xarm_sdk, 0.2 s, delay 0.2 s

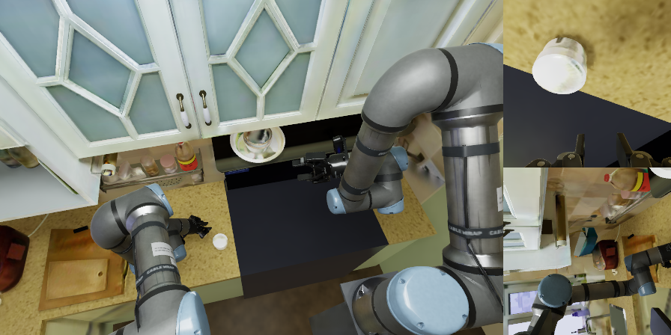R 436 -208 784, 24 92 -32, -9 -30 -95, 88. L 547 146 174, 19 -57 -80, 91 41 -8, 32. Camera -2 26 1561, 52 -11 -85, -20 -98 0
right.set_servo_cartesian([435.7, -207.5, 784.1, -108.5, 0.3, -14.9])
right.set_gripper_position(850)
left.set_servo_cartesian([547.4, 146.2, 173.9, -174.5, 36.9, 117.6])
left.set_gripper_position(314)

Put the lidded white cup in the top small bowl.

right.set_servo_cartesian([435.6, -207.6, 784.1, -108.4, 0.3, -14.8])
left.set_servo_cartesian([491.9, 152.7, 110.3, -178.4, 50.2, 106.8])
left.set_gripper_position(311)
